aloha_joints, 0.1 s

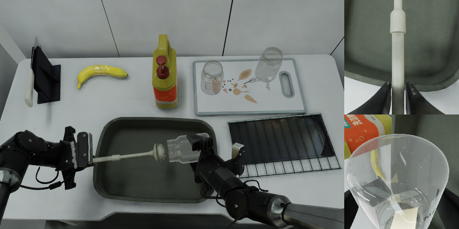R joints 61 92 -34 51 -28 70, 264 -10 136, 70 49 -52, -56 -8 -83, 77. L joints 13 74 -40 -28 57 111, 232 266 133, 19 -35 -92, -98 -14 -15, 15. Camera -5 0 869, 46 6 -89, 3 -100 -5
[0.222, 1.297, -0.706, -0.493, 0.989, 1.939, 0.15, 1.068, 1.613, -0.602, 0.896, -0.495, 1.225, 0.77]

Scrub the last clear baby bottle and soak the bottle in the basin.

[0.220, 1.296, -0.705, -0.493, 0.986, 1.936, 0.00, 1.073, 1.616, -0.607, 0.898, -0.506, 1.219, 0.55]
